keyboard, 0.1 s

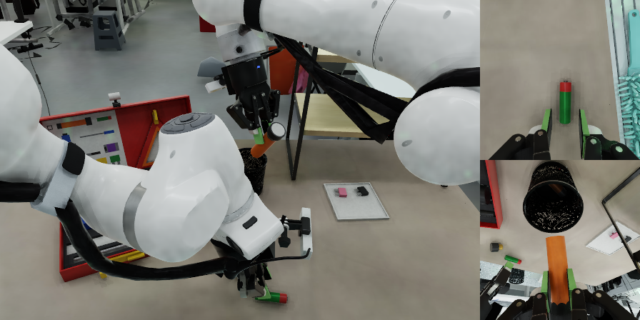R 65 399 596, 30 89 -35, 76 0 65, 26. L 54 536 332, 34 94 -4, -9 -1 -100, 32. Camera 582, 2 61 79, 100 -3 0

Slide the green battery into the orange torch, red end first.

R> x26 L> f2
